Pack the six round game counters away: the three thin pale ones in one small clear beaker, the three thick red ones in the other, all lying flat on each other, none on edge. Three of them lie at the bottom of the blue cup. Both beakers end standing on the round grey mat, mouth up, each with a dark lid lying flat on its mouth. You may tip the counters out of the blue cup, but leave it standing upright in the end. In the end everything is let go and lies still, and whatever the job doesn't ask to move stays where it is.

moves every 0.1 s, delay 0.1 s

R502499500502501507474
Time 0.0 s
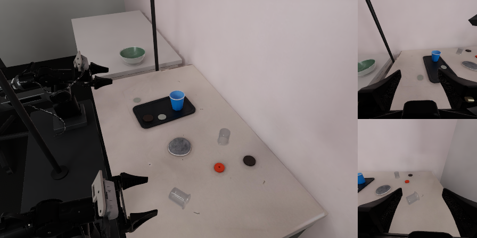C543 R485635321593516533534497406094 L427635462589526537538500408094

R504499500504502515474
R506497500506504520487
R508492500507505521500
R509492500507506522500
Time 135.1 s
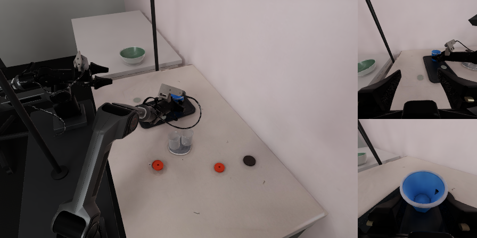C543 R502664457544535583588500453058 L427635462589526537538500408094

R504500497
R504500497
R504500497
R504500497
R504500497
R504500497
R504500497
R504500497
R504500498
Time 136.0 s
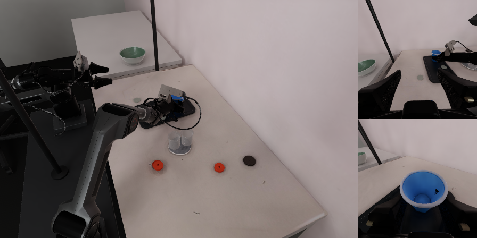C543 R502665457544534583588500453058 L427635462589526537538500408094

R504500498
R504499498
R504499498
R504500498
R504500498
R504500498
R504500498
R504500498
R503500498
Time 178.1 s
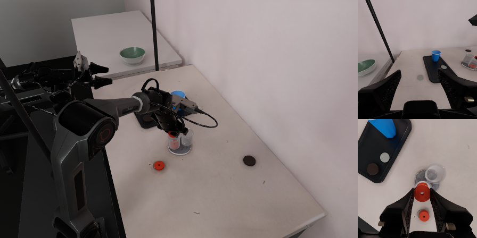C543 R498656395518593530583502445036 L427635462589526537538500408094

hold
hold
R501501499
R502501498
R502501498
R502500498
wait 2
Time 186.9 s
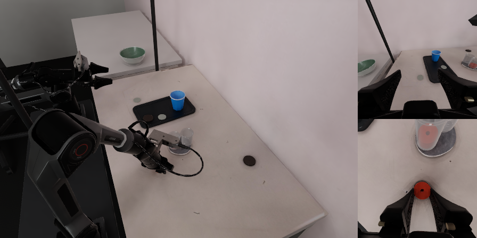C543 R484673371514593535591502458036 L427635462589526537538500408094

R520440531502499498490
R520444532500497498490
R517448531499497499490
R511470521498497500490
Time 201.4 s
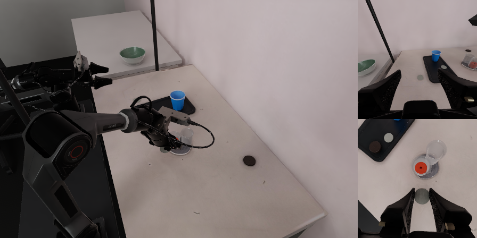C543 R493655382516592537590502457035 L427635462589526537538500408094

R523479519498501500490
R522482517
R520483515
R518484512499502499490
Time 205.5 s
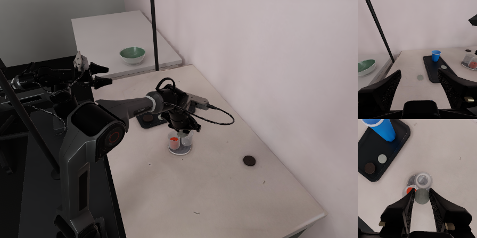C543 R508654396515593533589502455035 L427635462589526537538500408094

R508489509
R508487508502500498490
R508486509503500497490
R507486507503500497490
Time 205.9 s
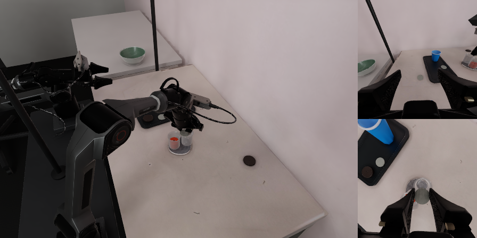C543 R510655399514593533589502455035 L427635462589526537538500408094

R507486507503501497490
R507485509503501497490
R508485510503501497490
R506484507503500497490
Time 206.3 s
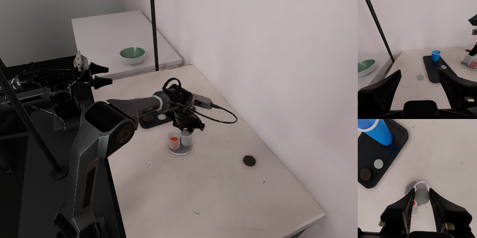C543 R511657400514593533589502455035 L427635462589526537538500408094

R503483504503500497490
R502482503503500497490
R502481502503501497490
R502481502503501497490
R502482503503500497490
R502482502503500497490
R502481502503500497490
R502481503503500497490
R502481502503501497490
R502481503503501497490
R502481503503500497490
R502481503503500497490
R502481502503500497490
R502481502503500497490
R502481503503500497490
R502482503503500497490
R502481502503500497490
R502481502503500497490
R502482503503500497490
R502481503503500497490
R502481502503500497490
R502481502503500497490
R502481503503500497490
R502482502503500497490
R502481502503500497490
R503482504503501497490
R503483505504501496490
R503483505504501496490
R502482505504500496490
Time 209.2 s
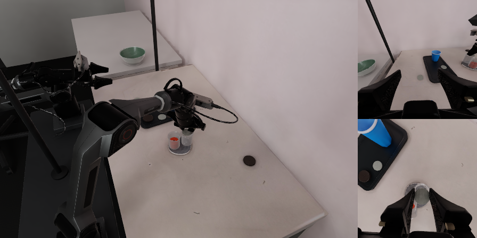C543 R512657402515593533589502454035 L427635462589526537538500408094

R501483504503500496490
R501483503503500497490
R501483503503500497490
R500483503503500497490
R500483503503500497490
R501484503503500497490
R500483503503500497490
R500483503503500497490
R500484503503500497490
R500484503503500497490
R500484502503500497490
R500484502503500497490
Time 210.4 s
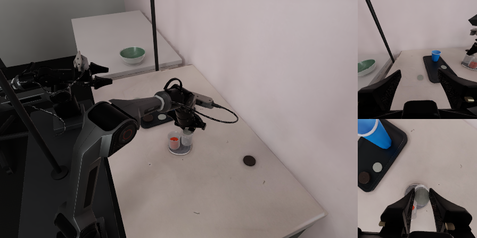C543 R512657402516593534589502454035 L427635462589526537538500408094

R500484502503500497490
R500483502503500497490
R500483502503500497490
R500483503503500497490
R500482503503500497490
R501482503503500497490
R500482503503500497490
R500482503503500497490
R500482503503500497490
R500482503503500497490
R500482503503500497490
R501483502502500497490
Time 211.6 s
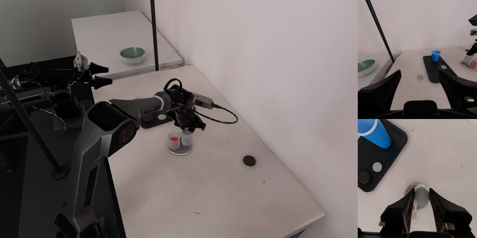C543 R512657402516593534589502454035 L427635462589526537538500408094

R501486502502500498490
R501491501
R501493500
R501493500
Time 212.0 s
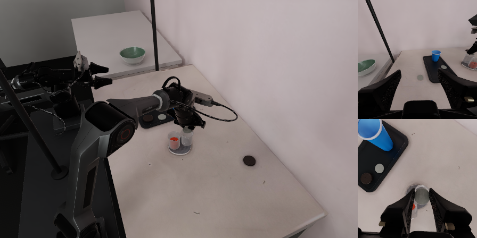C543 R512655402517592535589501454035 L427635462589526537538500408094

R501496500
R500500500
R500502500500499500490
R500504500
R500503500
R500503500
R500503499
R500503499
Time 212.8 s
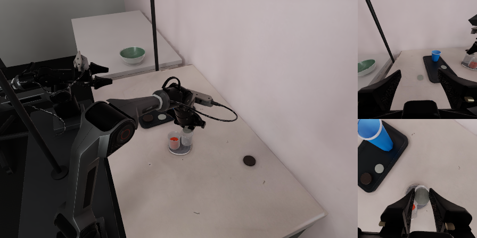C543 R512655402517592535589501454035 L427635462589526537538500408094

R500502500
hold
hold
R500501500500500500514
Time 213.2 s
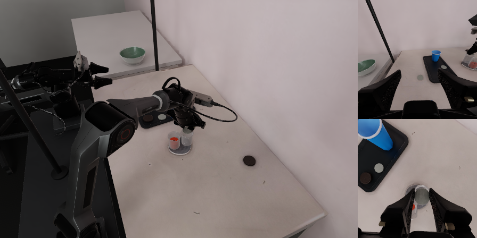C543 R512656402517592535589501454035 L427635462589526537538500408094

R500501500500500500514
R500501500500500500509
hold
hold
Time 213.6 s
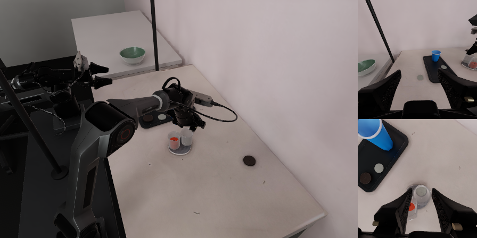C543 R512656402517592535589501454047 L427635462589526537538500408094

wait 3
R496488505500499500500
R492476510500497500500
R483480521501495500506
R477489529502493500506
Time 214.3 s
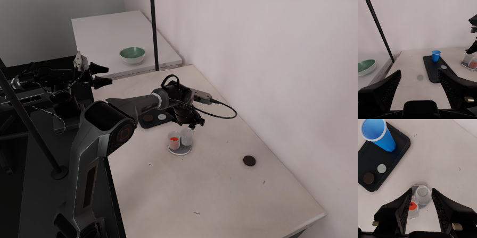C543 R511653404517592536590501456048 L427635462589526537538500408094

R477497527502493500500
R476504528501493500500
R476504532502493500500
R477502533503493500500
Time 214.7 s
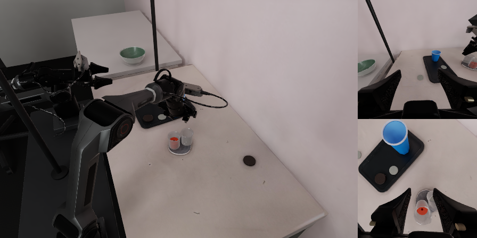C543 R503653413514592537593501464053 L427635462589526537538500408094

R477502535504493500500
R476501536504493499500
R477500534504493499500
R476499534504493499500
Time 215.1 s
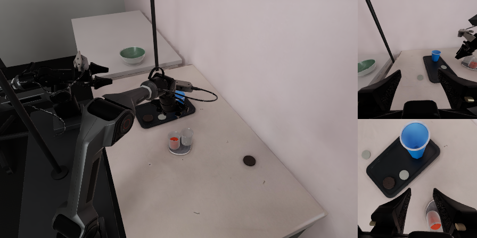C543 R495657423510591540596501473053 L427635462589526537538500408094

R478498532504493500500
R481497530504494500500
R485495524504495500500
R489498517503496500500
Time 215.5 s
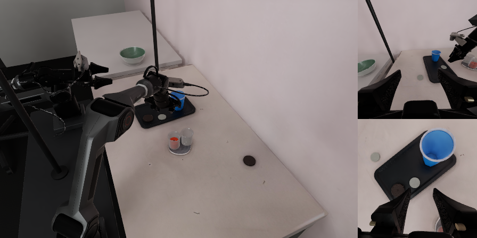C543 R488660433507590542598501480053 L427635462589526537538500408094

R492500513503497500500
R494500511503498499500
R495497511503499499500
R495496511504499499500
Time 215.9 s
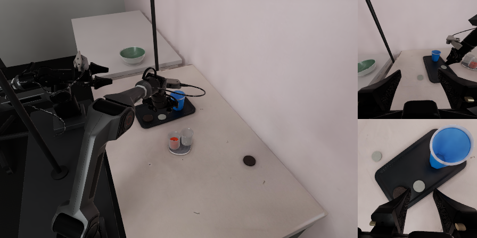C543 R485663436506591542599502483053 L427635462589526537538500408094

R496495510504499499500
R497494510504499500500
R497495509503499500500
R497494508
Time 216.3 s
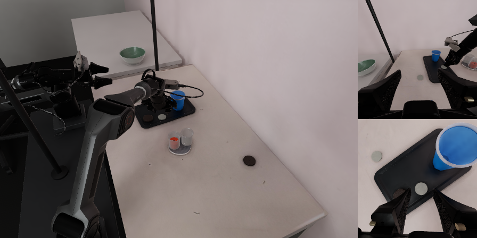C543 R484666437505590543599501484053 L427635462589526537538500408094

R498491508503499499500
R499488507504500499500
R500486506504500499500
R500486506504500499500
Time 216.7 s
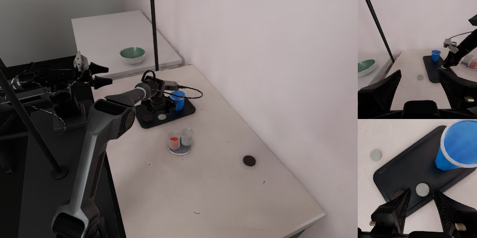C543 R484667438505590542599502485053 L427635462589526537538500408094

R500487505503500499500
R500487505503500499500
R500487505503500500500
R500487505503500500500
R500487505503500500500
R500487504
R500488504
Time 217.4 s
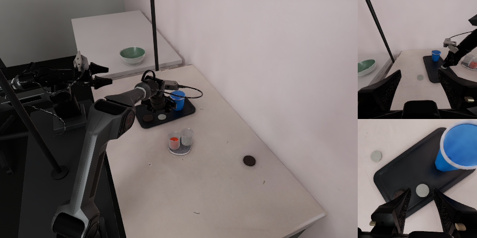C543 R484667439505590543599501485053 L427635462589526537538500408094

R500488504
R500488504
R500488504
R500488504
R500489503
R500491501
R500493500
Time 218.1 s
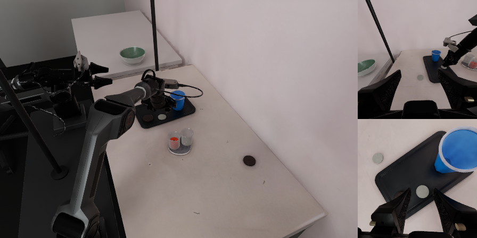C543 R484666439505590544599502485053 L427635462589526537538500408094

R500494500
R500495500
R500494500
R500495500
R500496500
R500497500
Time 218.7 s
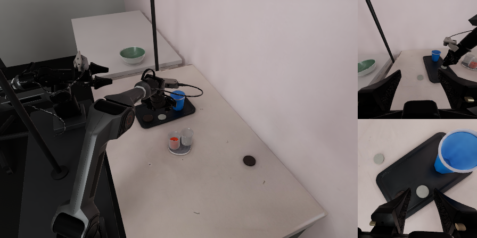C543 R484665439505589544599502485053 L427635462589526537538500408094

R500497500
R501506502
R503513503501500499500
R504517504
R503521503
R502523500
R502521499
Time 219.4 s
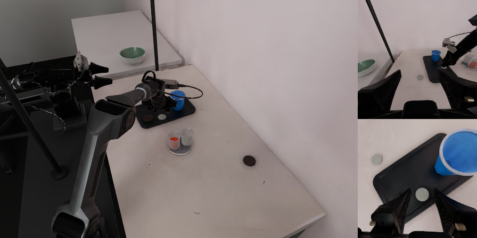C543 R484668441506589546599501486053 L427635462589526537538500408094

R502518498
R501516497
R501516496
R501516495
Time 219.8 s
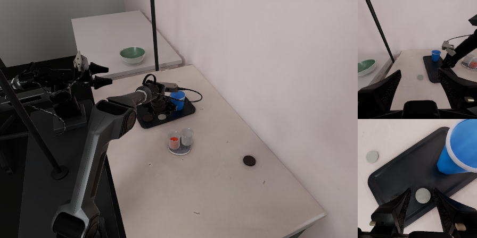C543 R484672441506589546599501486053 L427635462589526537538500408094

R501514495
R502511496
R502510496
R502510495
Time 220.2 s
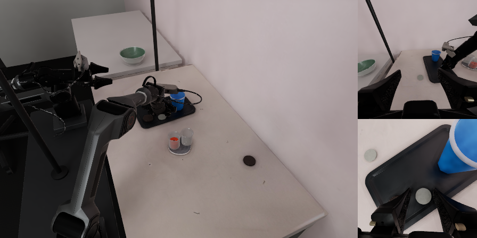C543 R484673441506588547599501486053 L427635462589526537538500408094

R502510495
R502510495
R502510495
R501509495
R500509495
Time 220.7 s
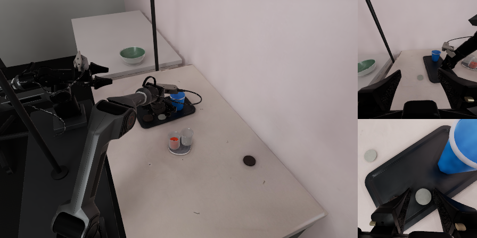C543 R484673441506588548599501486053 L427635462589526537538500408094

R499508496
R499508496
R499508496
R499508496
R499508496
R499508496
R499507496
R499507496498500500470
R499507496498500500470
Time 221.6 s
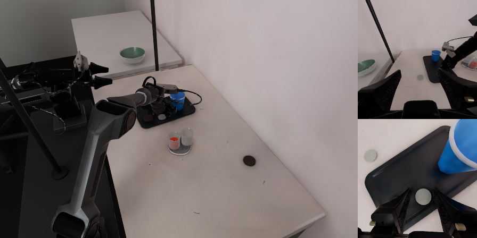C543 R484673441506588548599501486046 L427635462589526537538500408094

R499506496498500501483
R499506497498500501489
R499506497498500501489
R499506497498500501489
R499506497
R499506497
R499506497
R499506497
R498506497
R498506497
R498505497
R499505497
R501481498500501500490
R504456499503502499490
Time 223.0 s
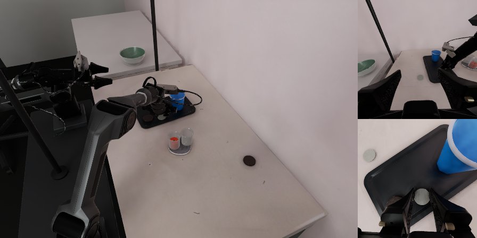C543 R484673441506588548599501486035 L427635462589526537538500408094

R507436491502503499490
R512417487504503498490
R512428493506503497490
R516445486505504497490
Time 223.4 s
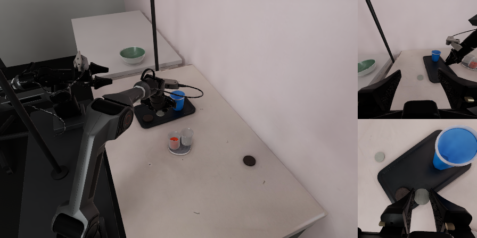C543 R484661436505589545599503483035 L427635462589526537538500408094

R519461477503506498490
R517470475502505498490
R520477471502507498490
R522483468503507497490
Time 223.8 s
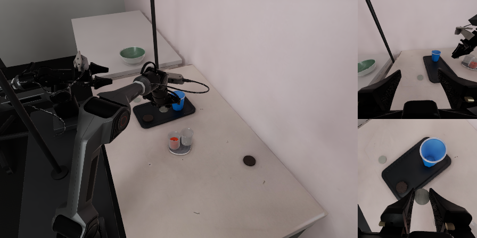C543 R489652428507589544597503478035 L427635462589526537538500408094

R523487466503508497490
R520486478504506497490
R521486479504506496490
R523487475504507496490
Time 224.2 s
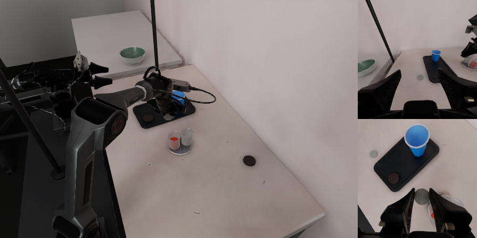C543 R494652416510590542595503470035 L427635462589526537538500408094

R525489470504508496490
R520489480504505496490
R521489481504505496490
R521490480504505496490
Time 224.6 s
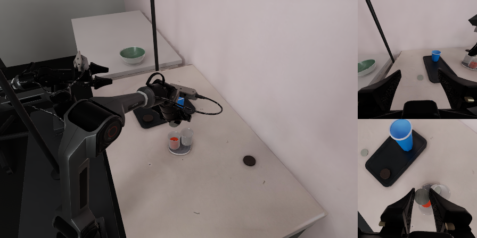C543 R499651406514590541593503462035 L427635462589526537538500408094

R519490479504505497490
R518490482503505497490
R514490490503503497490
R511495495503502497490
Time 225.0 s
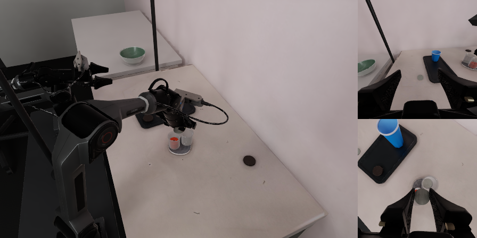C543 R504651398517590540590502457035 L427635462589526537538500408094

R510498497503501497490
R509500499503501497490
R509499500504501497490
R509498501504501497490
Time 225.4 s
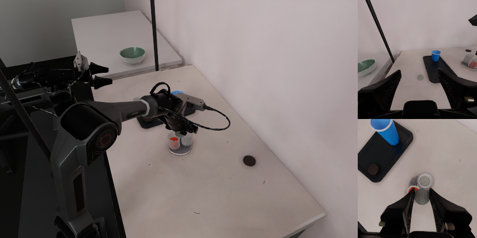C543 R505653395518590540589502455035 L427635462589526537538500408094

R508498501503501497490
R508498501503501497490
R508497501503501497490
R507495503503500497490
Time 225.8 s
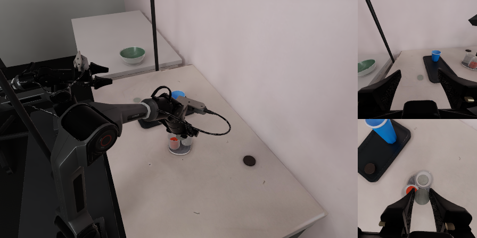C543 R506655393519590540589502454035 L427635462589526537538500408094

R507493504503500497490
R506492505503500497490
R506492505503500497490
R505492506503500497490
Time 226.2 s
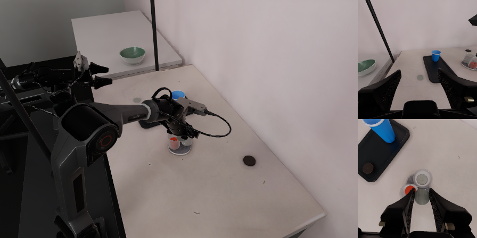C543 R506656393519590540589502454035 L427635462589526537538500408094

R505492506503500497490
R505492506503500497490
R505492505503500498490
R505492505503500498490
R505492505502500498490
R505493505502500498490
R505493505502500498490
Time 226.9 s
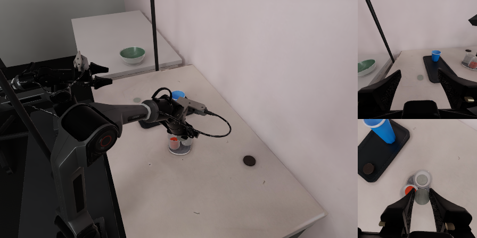C543 R507655393519589541589502454035 L427635462589526537538500408094

R505493505502500498490
R505493505502500498490
R505493505502500498490
R505493505502500498490
R505493505502500498490
R504493504
R503495503
R502497502
R501498501
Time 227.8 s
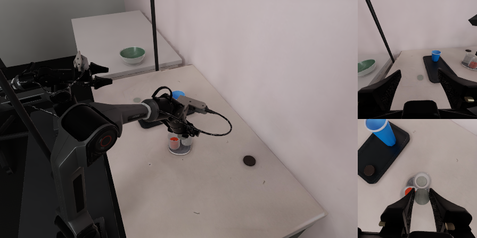C543 R507654394520589542589501454035 L427635462589526537538500408094

R501498501
R501498501
R501498501
R501498501
R504499508
R507500513
R508502514
R506506511
R501507506
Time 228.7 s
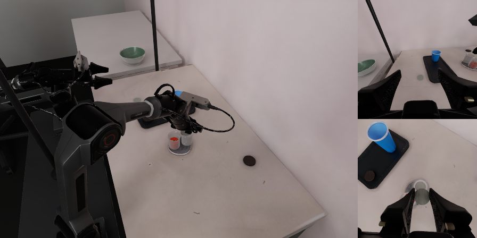C543 R511652398522587544588501453035 L427635462589526537538500408094

R500507505
R500507506
R501507507
R500508508499499500490
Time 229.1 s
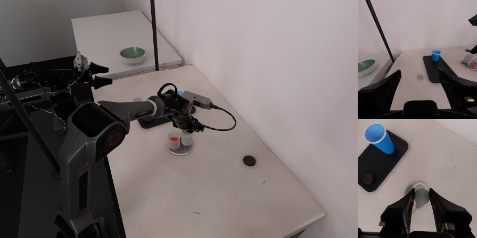C543 R512654400522587543588501453035 L427635462589526537538500408094

R500507508
R499506506
R499503505
R499502503
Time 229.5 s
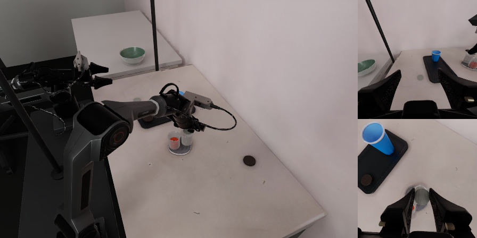C543 R513655401522588543588502453035 L427635462589526537538500408094

R498502502
R498503502
R498503502
R498503502
R498503502
R498503502
R498502502
hold
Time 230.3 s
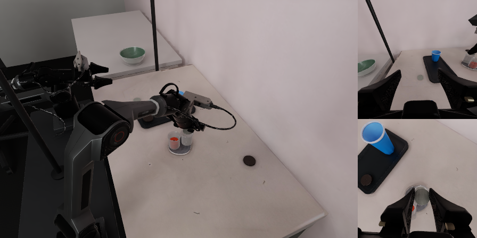C543 R512655402521588543588501453035 L427635462589526537538500408094

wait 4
R498500501
R498500501
hold
hold
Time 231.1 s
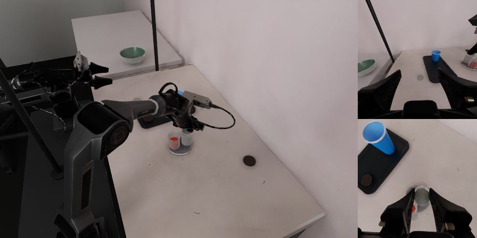C543 R512655402522588543589501454035 L427635462589526537538500408094

hold
hold
R500500499500500500514 L499498507497495505500
R500500499500500500514 L497496514494491510500
R500500500500500500509 L497491520491487512500
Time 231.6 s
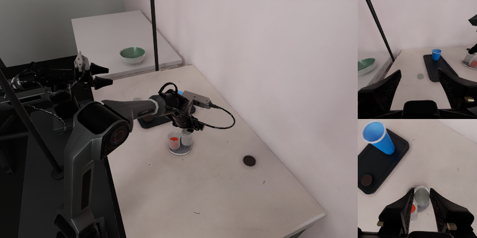C543 R512655402522588543589501453042 L427637464587531539540500409094

L498482522491486511500
R494488506500498500500 L499480523491486510500
R488476512501497500500 L499482523491487510500
R488477511 L499485517494490506500
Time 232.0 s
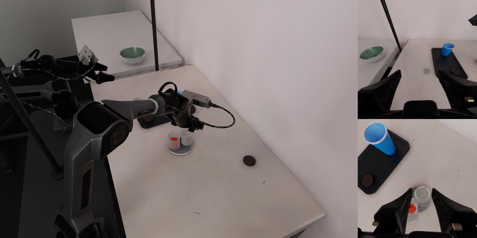C543 R511654403521588543589501454047 L425636470574549547554499416094

R482485517501497500506 L500487516494491505500
R477492523502496500506 L500488516494491505500
R472496529503495499500 L501487518493491506500
R480499521502496500500 L501487513496494503500
